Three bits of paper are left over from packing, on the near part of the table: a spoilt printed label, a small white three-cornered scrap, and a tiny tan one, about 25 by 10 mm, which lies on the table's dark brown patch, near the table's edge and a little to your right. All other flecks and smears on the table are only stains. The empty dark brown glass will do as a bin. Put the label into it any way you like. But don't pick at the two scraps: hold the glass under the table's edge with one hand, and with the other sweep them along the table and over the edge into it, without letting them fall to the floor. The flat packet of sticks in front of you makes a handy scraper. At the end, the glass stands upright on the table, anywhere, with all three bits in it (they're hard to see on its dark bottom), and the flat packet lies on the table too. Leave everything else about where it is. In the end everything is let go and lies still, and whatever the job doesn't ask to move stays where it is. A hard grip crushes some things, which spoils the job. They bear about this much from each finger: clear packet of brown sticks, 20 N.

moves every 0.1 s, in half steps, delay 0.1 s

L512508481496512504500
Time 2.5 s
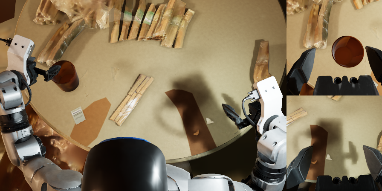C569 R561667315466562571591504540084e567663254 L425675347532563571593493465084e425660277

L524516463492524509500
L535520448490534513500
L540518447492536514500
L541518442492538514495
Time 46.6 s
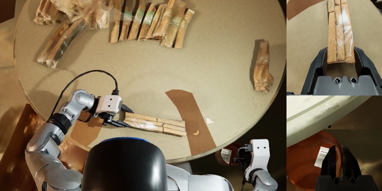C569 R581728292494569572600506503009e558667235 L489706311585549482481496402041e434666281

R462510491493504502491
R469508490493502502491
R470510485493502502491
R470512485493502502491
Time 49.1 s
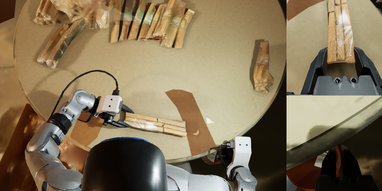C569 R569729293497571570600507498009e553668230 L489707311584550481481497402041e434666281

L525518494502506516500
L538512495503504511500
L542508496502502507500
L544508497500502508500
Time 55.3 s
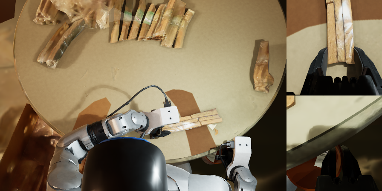C569 R569729293497571570600507498009e553668230 L519710306565575511518499402042e450673283

L505504469497510509500
L503504473499508507500
L503502473499508507500
L506502470500510508500
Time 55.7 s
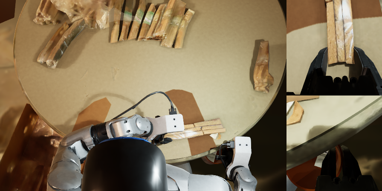C569 R569729293497571570600507498009e553668230 L520710300562578507512499401042e452673284

L502502480500508506500
L501504484500506506500
L501504484499504504500
L500502483499504504500
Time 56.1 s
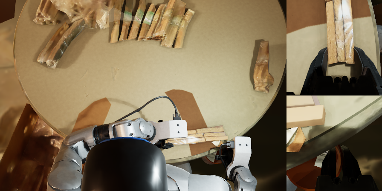C569 R569729293497571570600507498009e553668230 L521710297560580504507499400042e454673284

L501502482499504504500
L502502480499506504500
L501504484
L498504490
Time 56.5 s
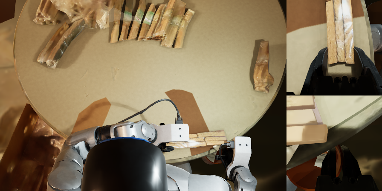C569 R569729293497571570600507498009e553668230 L522710294559581502505499400042e455673284

L498502496
L500502497
L500502497
L500502497
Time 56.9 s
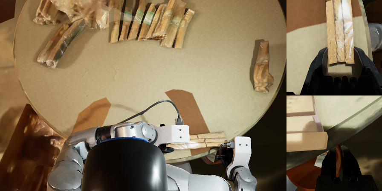C569 R569729293497571570600507498009e553668230 L522710293559581502504499400042e455673284

hold
hold
hold
L489486509499496501505
L479470522500494500500
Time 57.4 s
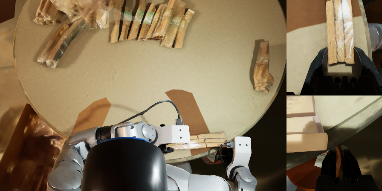C569 R569729293497571570600507498009e553668230 L522710293558581502504499400042e455673284

L462472541501482499500
L449484557503472497500
L457492548501474496500
L458494551503472494500
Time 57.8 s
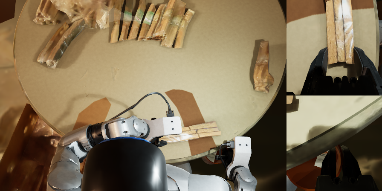C569 R569729293497571570600507498009e553668230 L515707299557582507515499401041e451673284

L452494557503470494500
L458494551504474496500
L462494549504474496500
L462496546503476494500
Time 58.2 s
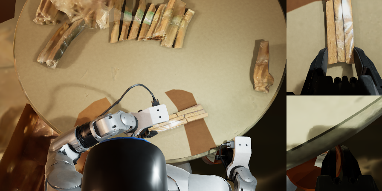C569 R569729293497571570600507498009e553668230 L507708307557581517530498405041e445673281

L459496546504476496500e470490494
L467496538503480497500
L478498529501484496500
L481500529503486497500
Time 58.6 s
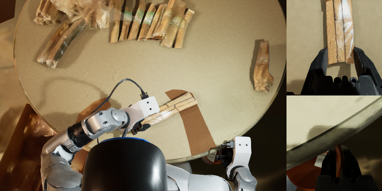C569 R569729293497571570600507498009e553668230 L501708312555580524542498409041e441672280

L479504525503488497500
L481504523503490500500
L485500519503492500500
L491504516503494500500
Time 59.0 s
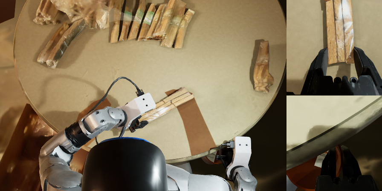C569 R569729293497571570600507498009e553668230 L499709315555579526547497412041e440672279

L493508513
L492514512
L492514509
L492508509
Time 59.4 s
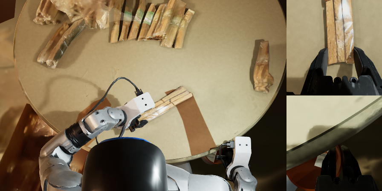C569 R569729293497571570600507498009e553668230 L499711315555579527548497412041e440673278

L493502510
L493500507
L493500507
L493498507
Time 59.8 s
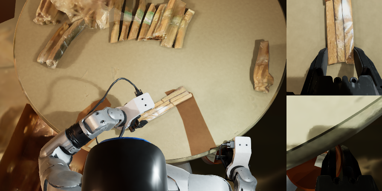C569 R569729293497571570600507498009e553668230 L499711316555579528548497412041e440673278

L493500507
L493500507
L495500506
L497498503
hold
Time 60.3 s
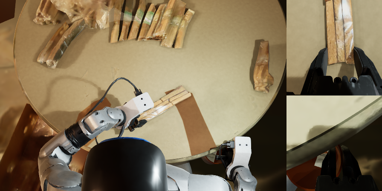C569 R569729293497571570600507498009e553668230 L498711316555579528548498413041e440673278

hold
R525500488500498500491 L499498501500500500514
R550502479500494500491 L500500500500500500506
R574502471501492499491 L501498501500500500512
R580500471503492500491 L501498501500500500509
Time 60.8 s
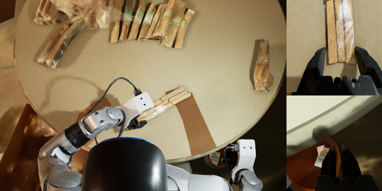C569 R573730290494572569600507501009e555667231 L498711316554579529549498413051e439673278

R557498477 L503500500500502500506
R557486474501496499491 L504500498500502500511
R559472476503494500491 L503500497500500500510
R555446486 L501502499500500500505
